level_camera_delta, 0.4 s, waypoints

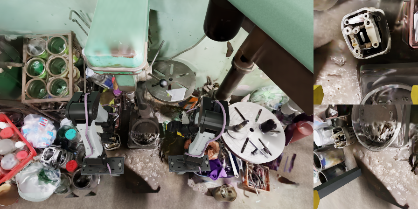R 111 971 322, -66 74 13, 74 67 -6, 94. L -288 1042 325, -13 99 0, 7 0 100, 83. Camera 1289, 1 89 46, 100 -1 0

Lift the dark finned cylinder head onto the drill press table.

R420513542506500511500 L496603494504463499499
